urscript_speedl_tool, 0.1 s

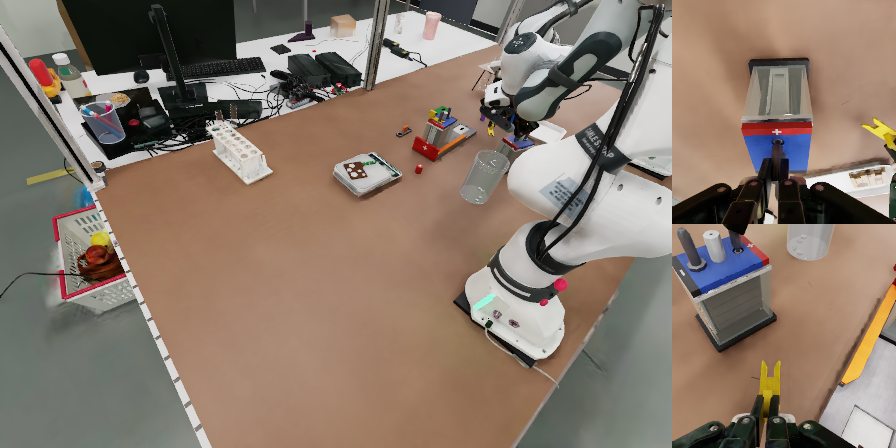R 649 597 1085, -17 76 -63, -98 -4 21, 8. L 650 527 911, 52 82 25, -43 0 90, 11. Camera 672, 6 75 66, 100 -8 0

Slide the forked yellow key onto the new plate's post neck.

speedl(in_tool([0.127, 0.041, -0.015, 0.51, 0.01, -0.55]), a=5) # right
rq_move(254) # right
speedl(in_tool([0.000, 0.000, 0.000, 0.00, 0.00, 0.00]), a=5) # left
rq_move(254) # left
